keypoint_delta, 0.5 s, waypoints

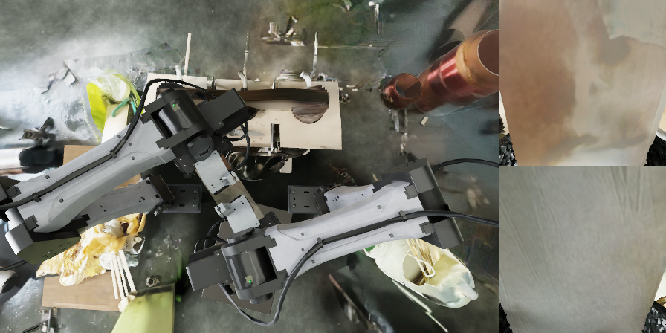R 23 597 -85, 9 100 -2, 83 -7 56, 75. L -101 598 101, -4 100 -4, -83 -6 -56, 74. Camera 1192, 0 99 13, 100 0 0

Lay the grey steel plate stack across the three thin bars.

R506486513517497507477502496 L486486504526502501486498488
